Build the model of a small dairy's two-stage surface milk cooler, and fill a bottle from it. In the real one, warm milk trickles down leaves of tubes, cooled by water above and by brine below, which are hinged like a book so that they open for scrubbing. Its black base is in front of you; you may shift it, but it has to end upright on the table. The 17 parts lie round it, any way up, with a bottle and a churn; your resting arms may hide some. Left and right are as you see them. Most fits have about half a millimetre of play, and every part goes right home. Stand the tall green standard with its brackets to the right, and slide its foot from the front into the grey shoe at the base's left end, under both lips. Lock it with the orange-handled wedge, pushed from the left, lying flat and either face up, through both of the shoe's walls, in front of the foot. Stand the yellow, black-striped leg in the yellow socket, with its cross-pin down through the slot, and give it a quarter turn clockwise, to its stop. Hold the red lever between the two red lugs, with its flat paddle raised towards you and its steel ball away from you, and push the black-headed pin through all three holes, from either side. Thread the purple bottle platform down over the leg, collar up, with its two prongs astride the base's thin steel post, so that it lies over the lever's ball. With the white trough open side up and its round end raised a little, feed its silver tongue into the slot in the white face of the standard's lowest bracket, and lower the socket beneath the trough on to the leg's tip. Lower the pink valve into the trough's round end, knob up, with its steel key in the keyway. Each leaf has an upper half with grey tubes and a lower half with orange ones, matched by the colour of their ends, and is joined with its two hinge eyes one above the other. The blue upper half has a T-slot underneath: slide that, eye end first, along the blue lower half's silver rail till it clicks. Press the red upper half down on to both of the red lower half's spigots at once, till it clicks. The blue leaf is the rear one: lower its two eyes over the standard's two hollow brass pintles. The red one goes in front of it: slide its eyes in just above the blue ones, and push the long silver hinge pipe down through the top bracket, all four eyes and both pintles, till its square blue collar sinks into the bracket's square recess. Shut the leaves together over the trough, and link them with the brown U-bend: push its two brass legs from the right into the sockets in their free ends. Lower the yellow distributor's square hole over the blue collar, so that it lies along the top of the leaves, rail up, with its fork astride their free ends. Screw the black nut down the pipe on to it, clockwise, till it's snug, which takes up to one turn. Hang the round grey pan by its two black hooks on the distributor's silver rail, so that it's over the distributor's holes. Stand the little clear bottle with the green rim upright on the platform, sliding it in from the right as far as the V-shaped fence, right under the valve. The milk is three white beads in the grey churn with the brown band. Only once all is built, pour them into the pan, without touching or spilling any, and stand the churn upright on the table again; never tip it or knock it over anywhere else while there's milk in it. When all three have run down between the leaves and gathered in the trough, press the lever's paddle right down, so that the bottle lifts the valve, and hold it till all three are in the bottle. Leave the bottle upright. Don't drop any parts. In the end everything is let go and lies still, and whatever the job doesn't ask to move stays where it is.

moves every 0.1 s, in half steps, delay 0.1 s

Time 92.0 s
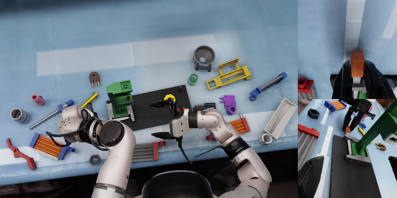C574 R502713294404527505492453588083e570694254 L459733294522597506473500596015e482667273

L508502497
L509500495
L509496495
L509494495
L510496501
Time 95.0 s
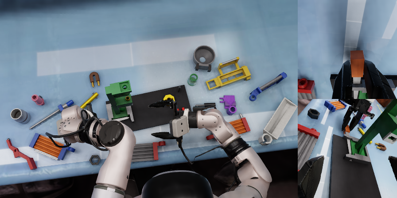C574 R502713294404527505492453588083e570694254 L459733294522597506472501596015e482667273

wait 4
L494500499
L490500499
L488500499498502500490
L484502498500502498490
L484502496
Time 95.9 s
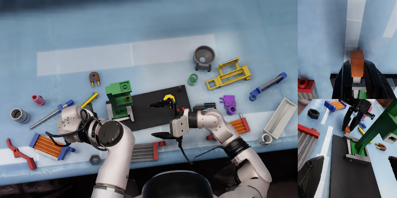C574 R502713294404527505492453588083e570694254 L459733294524597506475501597015e482668273

L486500496
L485500494498494504490
L485502494498494504490
L485502494498494504490
L487500495498494504490
L487500495498494504490
L487502495498494504490
L489500495
L488500497
L490500497
L490500497
L490500497
L492500497
L492500497
L494502497
L494502497
L496502498
L496502496
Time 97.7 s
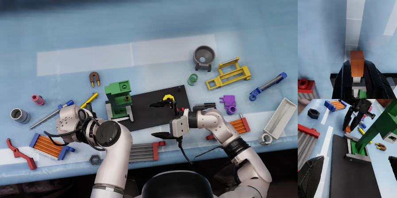C574 R502713294404527505492453588083e570694254 L459733294525597506476500597015e480668273

L498502496
L498502496
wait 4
L494500499
L488498503
L490498503
L496498502
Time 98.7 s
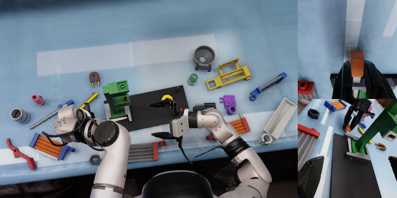C574 R502713294404527505492453588083e570694254 L457733294524597506474500597015e479668273

hold
hold
hold
L504500502
hold
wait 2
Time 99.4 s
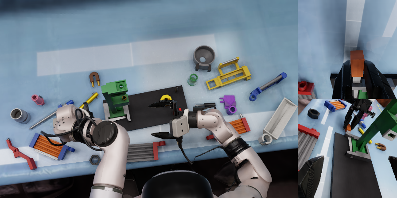C574 R502713294404527505492453588083e570694254 L456733295524597506474500597015e478668273

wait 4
L498500502
L492500503502502500490
L487498505
L490498503
L492498501
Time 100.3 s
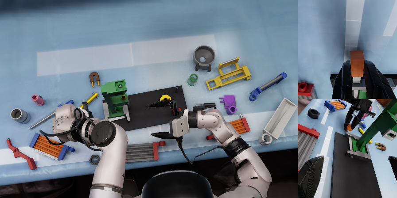C574 R502713294404527505492453588083e570694254 L455733295524597506476500597015e477668273

L496498502
L496498502
L496498502
L496498502
L496498502
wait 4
L494500503500502500490
L487500505
L492500503
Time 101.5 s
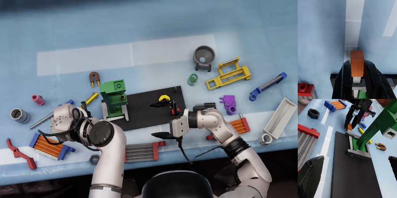C574 R502713294404527505492453588083e570694254 L454732295524597506476500597015e476668273

hold
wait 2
L502504500
L502506500
L502506500
L502504500
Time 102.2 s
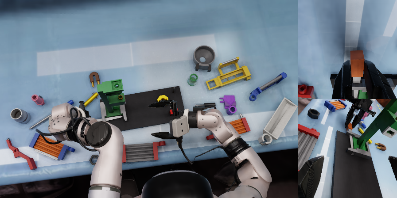C574 R502713294404527505492453588083e570694254 L453733296524597506476500597015e475668273

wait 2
L506502501
L510502505
L513502505
L517502506
L523502507
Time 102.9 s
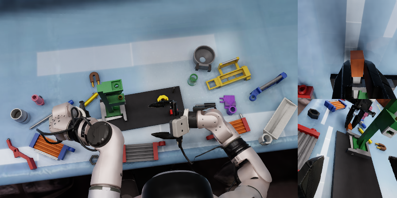C574 R502713294404527505492453588083e570694254 L453733296523597505475501597015e475668273

L527502509
L525502509
L525502509502506496490
L525502509502506496490
L523502509504506496490
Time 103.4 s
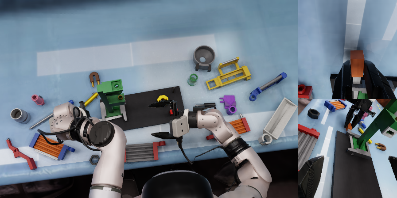C574 R502713294404527505492453588083e570694254 L453733295521598505473501596015e477668273

L525502509505508494490
L525502511505508494490
L523502509503508494490
L517502506500506496490
L506500501
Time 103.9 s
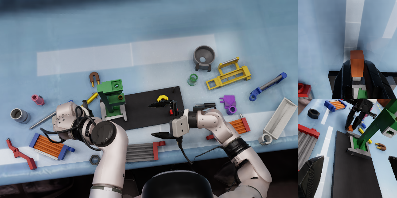C574 R502713294404527505492453588083e570694254 L455733296523597506475500597015e478668273

L502500500
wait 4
L504500500
L508500501
L512500501
L514500504
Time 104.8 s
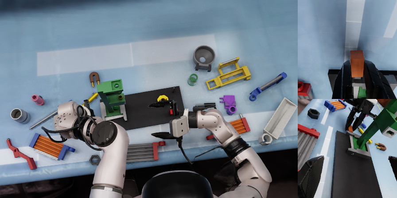C574 R502713294404527505492453588083e570694254 L457733297523597505476501597015e478668273

L512500503
L514500504
L510500501
L506500501
L506500501
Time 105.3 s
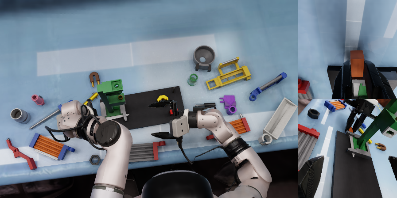C574 R502713294404527505492453588083e570694254 L458733297523597505475501597015e480668273

L506500501
L504500500
L504500500
L504500500
L504500500
L504500502
hold
L502500500502500498516
L504500500502500498516
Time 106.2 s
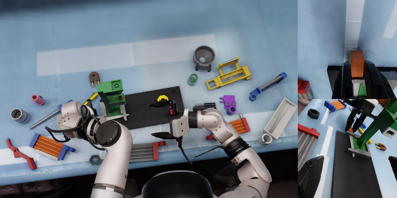C574 R502713294404527505492453588083e570694254 L459733297523597506475500597017e481668273

L500502498500500500512
L489508487494496503500
L489508487494496503500
L489508487494496503500
L491506489
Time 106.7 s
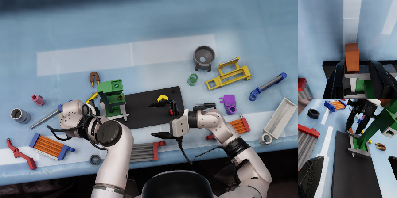C574 R502713294404527505492453588083e570694254 L460732299524597508477498597030e481667273

L493502493
L496500498
hold
hold
hold
